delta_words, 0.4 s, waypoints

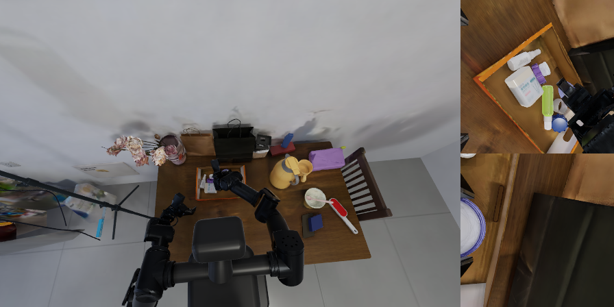R -56 1253 430, 17 82 54, 95 -29 14, 66. L -265 1161 218, 42 72 55, 80 0 -60, 107. Camera 1308, -1 91 42, 100 2 0

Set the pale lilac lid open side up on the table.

R left 18 up 65 tipaway 0 close 8 L right 0 tipaway 0
